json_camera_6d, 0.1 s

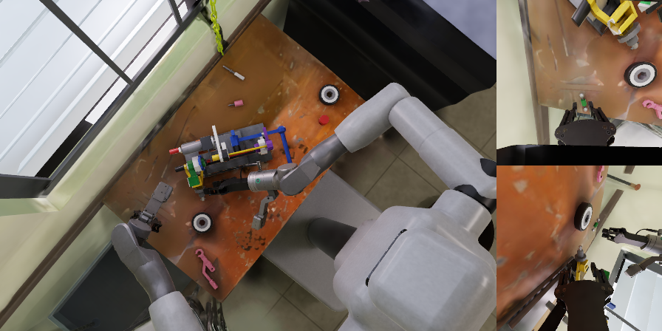R -108 67 1267, -87 12 47, -42 32 -85, 48. L -294 155 1258, -7 -8 99, 87 49 10, 29. Camera 1330, 1 -7 -100
{"right": {"position": [-0.108, 0.067, 1.267], "rotation": [0.251, 0.939, 0.234, -0.415, 0.322, -0.851], "gripper": 0.048}, "left": {"position": [-0.294, 0.155, 1.258], "rotation": [0.493, -0.869, -0.038, 0.868, 0.487, 0.100], "gripper": 0.029}}

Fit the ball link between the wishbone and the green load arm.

{"right": {"position": [-0.108, 0.067, 1.267], "rotation": [0.251, 0.940, 0.234, -0.415, 0.322, -0.851], "gripper": 0.048}, "left": {"position": [-0.299, 0.163, 1.262], "rotation": [0.429, -0.903, -0.002, 0.902, 0.428, 0.057], "gripper": 0.030}}
